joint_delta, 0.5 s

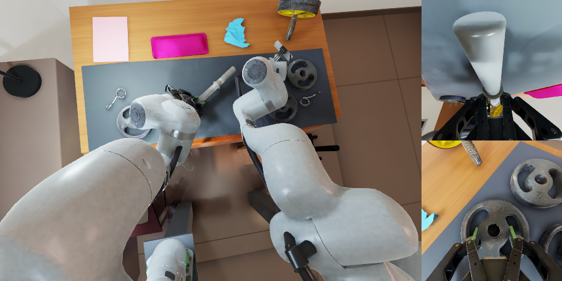R joints 56 64 -48 -95 14 152 72, 726 -217 12, 35 -48 -80, -80 -60 1, 68. L joints 8 35 -26 -118 -68 167 -69, 620 104 35, 30 -50 -81, 83 55 -3, 28. Camera 396 136 737, 7 -8 -99, -14 -99 7

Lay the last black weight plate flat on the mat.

R517468479484497482485515 L518528470511422557581472
